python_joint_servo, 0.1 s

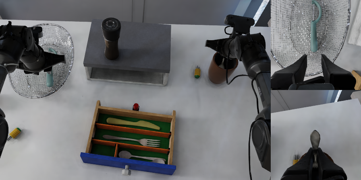R joints 4 127 -107 -8 41 18, 578 -301 127, 57 -10 -82, -19 -98 -1, 9. L joints -4 120 -103 -1 64 -13, 477 287 118, 22 2 -98, 14 -99 1, 30. Camera 5 7 861, 49 -1 -87, 2 -100 3
right.servo_j([0.074, 2.220, -1.873, -0.145, 0.712, 0.314])
right.gripper.move(0.009)
left.servo_j([-0.070, 2.099, -1.790, -0.015, 1.122, -0.227])
left.gripper.move(0.030)

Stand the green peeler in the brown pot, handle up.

right.servo_j([0.072, 2.198, -1.924, -0.132, 0.786, 0.296])
right.gripper.move(0.000)
left.gripper.move(0.031)
